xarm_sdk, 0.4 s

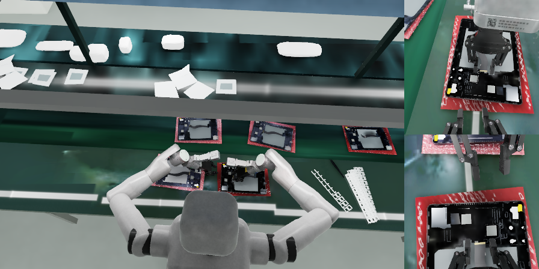R 394 -144 29, 2 49 -87, 100 -5 0, 30. L 411 -31 68, 9 -71 -70, -99 -13 0, 30. Camera -88 35 1317, 50 1 -87, 5 -100 2
right.set_servo_cartesian([393.8, -144.4, 29.5, 179.9, -29.1, 87.3])
right.set_gripper_position(360)
left.set_servo_cartesian([411.2, -31.1, 68.3, -180.0, -45.9, -82.6])
left.set_gripper_position(366)

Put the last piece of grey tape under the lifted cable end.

right.set_servo_cartesian([393.7, -146.8, 38.4, 180.0, -28.8, 87.2])
right.set_gripper_position(378)
left.set_servo_cartesian([412.1, -30.6, 70.4, -179.9, -46.0, -82.6])
left.set_gripper_position(374)
